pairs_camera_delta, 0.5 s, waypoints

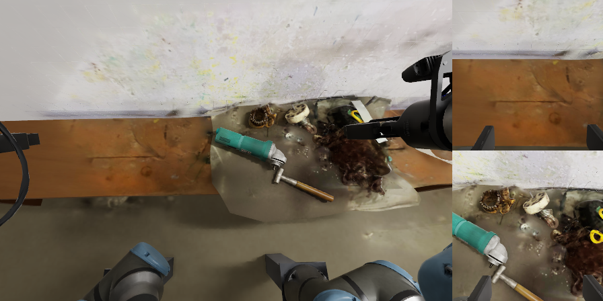R 303 -50 417, -2 -8 100, 99 -15 1, 87. L -405 -21 367, -2 -16 99, 100 -4 1, 88. Camera 759, 1 -35 -94

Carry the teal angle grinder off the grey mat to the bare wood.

R: position x=-111 y=-21 z=+167 rotation rx=-13.1 ry=-2.9 rz=-37.2
